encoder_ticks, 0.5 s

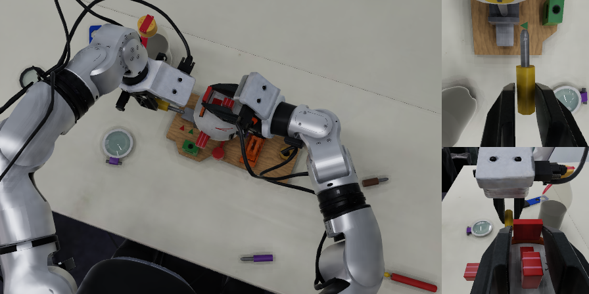R joints -66 -33 47 29 50 10 53, 351 46 159, 9 96 -26, 100 -9 0, 23. L joints -101 51 -107 32 -43 10 -70, 338 141 91, -6 -24 -97, -100 6 4, 15. Camera 84 -55 941, 24 8 -97, 31 -95 0
1302,1675,2582,2380,2618,2166,2655,23,903,2625,825,2417,1564,2158,1249,15

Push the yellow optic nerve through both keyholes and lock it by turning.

1302,1675,2582,2380,2618,2166,2655,0,913,2554,842,2529,1572,2099,1213,0
